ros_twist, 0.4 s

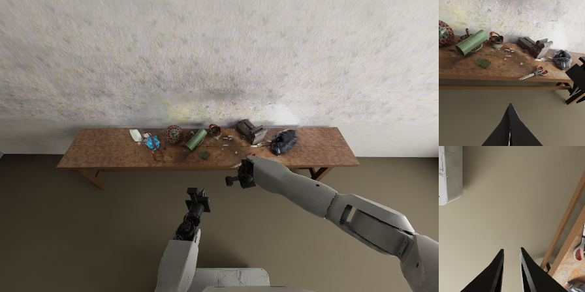R 538 -77 207, 0 1 -100, 98 20 0, 19. L 472 132 283, 91 -21 -35, -13 -96 24, 0. Base. Camera 161 60 1052, 60 0 -80, 0 -100 0

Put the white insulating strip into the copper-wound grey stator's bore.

right_twist: {linear: {x: 0.000, y: 0.000, z: 0.000}, angular: {x: 0.00, y: 0.00, z: 0.00}}
right_gripper: {position: 0.020}
left_twist: {linear: {x: 0.000, y: 0.000, z: 0.000}, angular: {x: 0.00, y: 0.00, z: 0.00}}
left_gripper: {position: 0.000}
cmd_vel: {linear: {x: 0.049, y: 0.010}, angular: {z: 0.000}}
